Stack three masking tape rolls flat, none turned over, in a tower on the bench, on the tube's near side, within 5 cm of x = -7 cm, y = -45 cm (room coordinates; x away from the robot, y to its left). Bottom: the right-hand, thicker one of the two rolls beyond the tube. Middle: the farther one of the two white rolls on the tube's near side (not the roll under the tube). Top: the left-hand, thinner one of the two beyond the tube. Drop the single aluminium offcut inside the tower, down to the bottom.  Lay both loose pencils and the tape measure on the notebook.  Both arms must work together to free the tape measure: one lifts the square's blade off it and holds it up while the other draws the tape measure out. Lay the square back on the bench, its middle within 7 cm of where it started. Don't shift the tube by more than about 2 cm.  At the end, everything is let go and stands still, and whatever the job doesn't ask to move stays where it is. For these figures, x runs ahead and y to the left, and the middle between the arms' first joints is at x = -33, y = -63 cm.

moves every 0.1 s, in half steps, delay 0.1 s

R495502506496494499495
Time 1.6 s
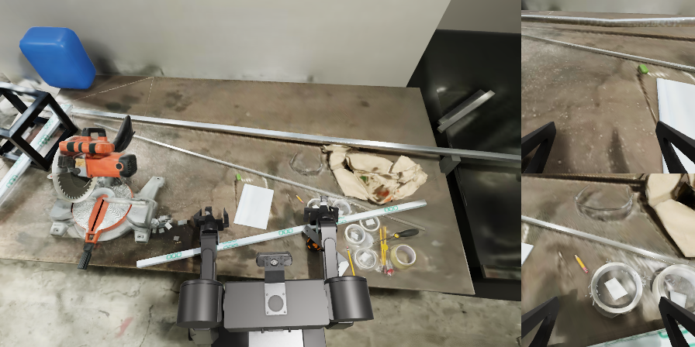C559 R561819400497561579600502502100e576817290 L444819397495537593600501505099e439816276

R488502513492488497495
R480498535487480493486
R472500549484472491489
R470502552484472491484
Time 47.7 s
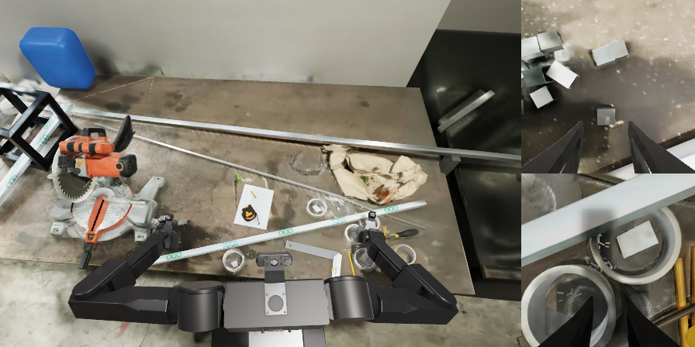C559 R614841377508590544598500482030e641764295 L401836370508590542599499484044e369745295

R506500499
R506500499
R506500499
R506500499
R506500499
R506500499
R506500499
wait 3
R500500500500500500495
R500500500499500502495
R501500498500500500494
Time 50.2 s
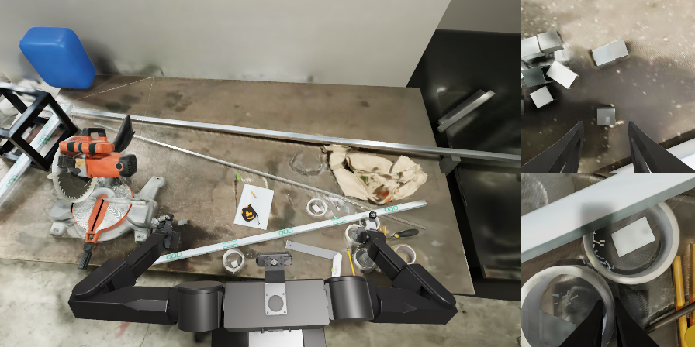C559 R616839376509590542598499481011e642761295 L401836370508590542599499484044e369745295

R498400482
R469404475500488500500
R440408477502480501500
R398436484502472504500
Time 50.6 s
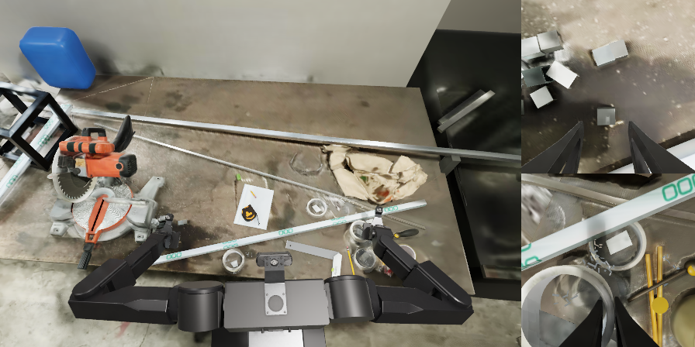C559 R613821374508589544599498485011e645753295 L401836370508590542599499484044e369745295

R378462488500470503500
R360480500501470506500e473574537
R347488501501472508500e462590546
R352496500501474508500
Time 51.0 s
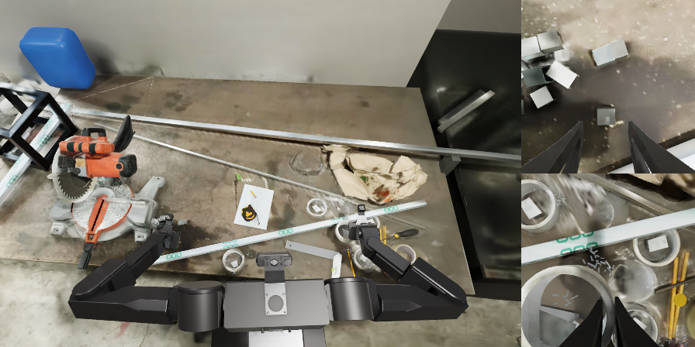C559 R592817373503590543600496501011e642758301 L401836370508590542599499484044e369745295

R356492502503470507500
R361492501503470507500
R361492501503470507500
R364494498501470506500
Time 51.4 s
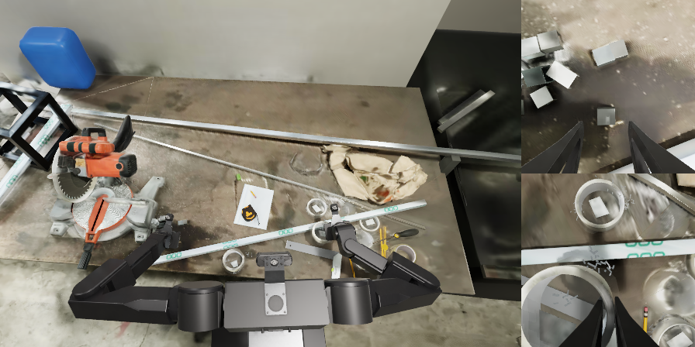C559 R567817374494590543598497520011e632772313 L401836370508590542599499484044e369745295

R364492498501472506500
R365494496502474504500
R367496496502474504500
R371500491500472503500
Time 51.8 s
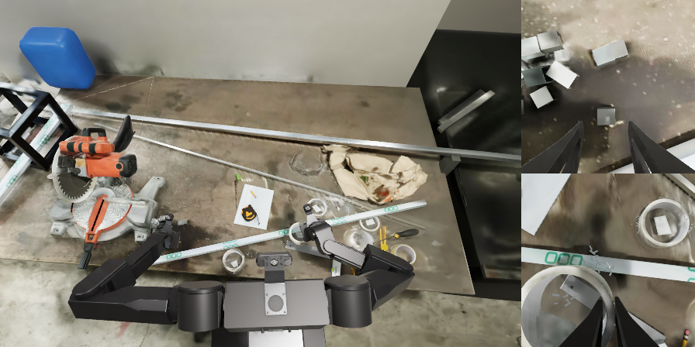C559 R541816373485590541593499537011e617782327 L401836370508590542599499484044e369745295

R377502490499474502500e416518575
R377502486499474502500e412510577
R378500484501470498500
R380506475500470500500
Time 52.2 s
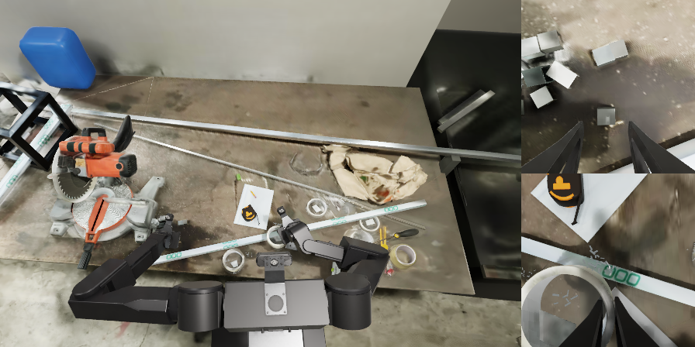C559 R517817371477590537584499554011e600787340 L401836370508590542599499484044e369745295

R378508471500470503500
R383508468502474501500e402500550
R385508464501476498500e398494552
R386510460501474498500
